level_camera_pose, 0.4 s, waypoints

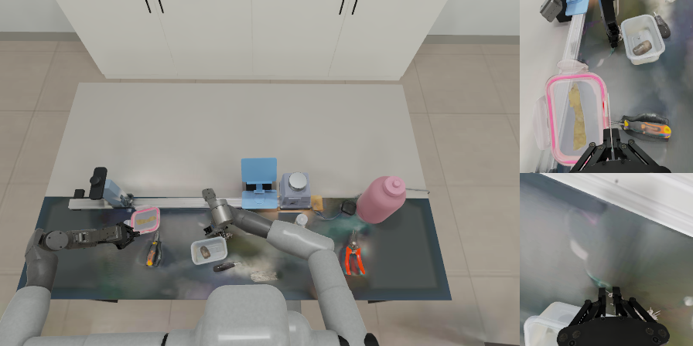R -170 1249 316, -21 98 0, 90 19 40, 10. L -423 1120 276, 70 66 25, 16 20 -97, 2. Camera 1262, 1 91 42, 100 -1 0
R457812329479598500590519540010 L394780319570566525516520403002

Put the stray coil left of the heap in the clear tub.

R458813329479598500590519540000 L394780319570566525516520403000
